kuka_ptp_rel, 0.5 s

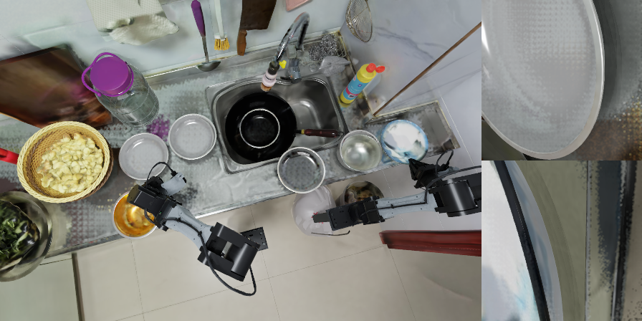R joints -92 109 48 -32 -58 -4, 131 -502 31, 84 0 -54, -54 1 -84, 6. L joints 48 84 43 -9 20 112, 286 460 102, 66 22 -72, -68 -23 -69, 26. Camera 56 207 1085, 23 -6 -97, -25 -97 0

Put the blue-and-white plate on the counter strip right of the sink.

R: PTP_REL {A1 -0.02, A2 1.23, A3 -0.43, A4 1.58, A5 0.02, A6 -0.02}
R: GRIP(0.4)
L: GRIP(25.9)
